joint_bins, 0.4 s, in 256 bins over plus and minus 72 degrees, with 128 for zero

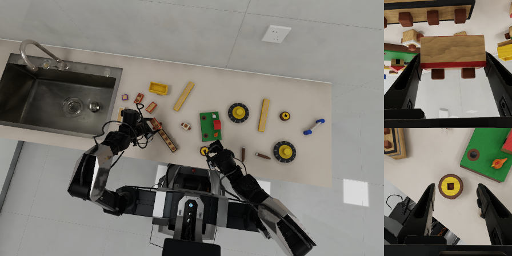R joints 44 106 -53 -2 0 10, 289 -58 155, 47 45 -76, 58 -80 -11, 47. L joints -7 113 -56 3 -20 -145, 387 235 113, 43 -40 -81, 72 70 4, 63. Camera 239 20 950, 18 3 -98, 13 -99 -1

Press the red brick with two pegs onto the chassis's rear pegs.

128 128 128 128 128 128 116 129 129 133 119 124 127 53
